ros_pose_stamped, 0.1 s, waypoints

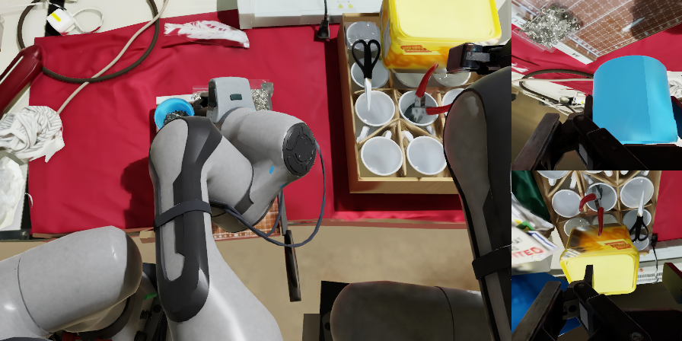R 349 -306 396, 48 0 -88, 0 100 0, 70. L 328 159 160, 36 65 -67, -88 48 -1, 72. Camera -1 -26 907, 31 3 -95, 10 -100 0
right_pose: {position: {x: 0.3488, y: -0.3058, z: 0.3956}, orientation: {x: 0.001, y: 0.969, z: -0.001, w: 0.245}}
right_gripper: {position: 0.0702}
left_pose: {position: {x: 0.3284, y: 0.1595, z: 0.1602}, orientation: {x: -0.470, y: 0.784, z: 0.203, w: 0.351}}
left_gripper: {position: 0.0718}

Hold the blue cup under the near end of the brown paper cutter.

right_gripper: {position: 0.0701}
left_pose: {position: {x: 0.2946, y: 0.1560, z: 0.2016}, orientation: {x: -0.456, y: 0.789, z: 0.206, w: 0.356}}
left_gripper: {position: 0.0314}
